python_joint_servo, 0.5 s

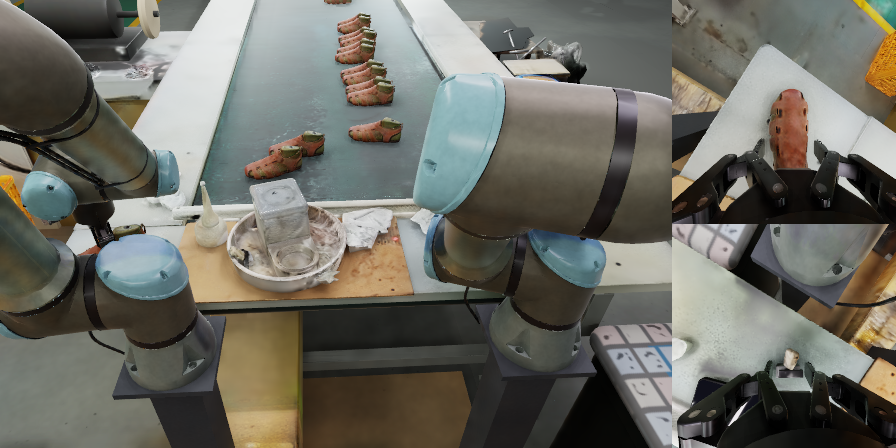R joints 69 -129 160 -123 -90 -50, 206 -255 23, 1 1 -100, -50 87 0, 54. L joints 96 -108 155 -143 -86 65, 242 497 25, 9 8 -99, 84 53 12, 79. Camera -535 59 690, 79 -4 -62, -5 -100 0
right.servo_j([1.199, -2.248, 2.800, -2.140, -1.571, -0.881])
right.gripper.move(0.054)
left.servo_j([1.679, -1.888, 2.703, -2.488, -1.506, 1.129])
left.gripper.move(0.079)

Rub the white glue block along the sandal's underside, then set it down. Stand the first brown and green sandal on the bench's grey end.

right.servo_j([1.198, -2.297, 2.765, -2.056, -1.571, -0.881])
right.gripper.move(0.057)
left.servo_j([1.679, -1.941, 2.675, -2.404, -1.506, 1.129])
